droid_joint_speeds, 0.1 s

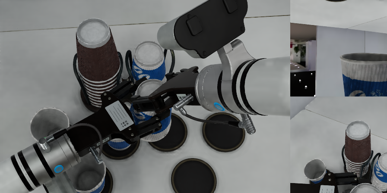R joints 54 107 -100 -112 -140 -96 213, 390 16 274, 45 44 -78, 57 -81 -12, 63. L joints -13 -101 119 67 26 50 -236, 387 26 249, 47 -89 0, 89 47 0, 58. Camera 110 57 782, 47 -4 -88, -8 -100 0

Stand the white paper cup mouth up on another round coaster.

[0.68, -0.32, 0.48, 0.02, 0.41, -0.60, 0.25, 0.06, 0.00, 0.00, 0.00, 0.00, 0.00, 0.00, 0.00, 0.13]
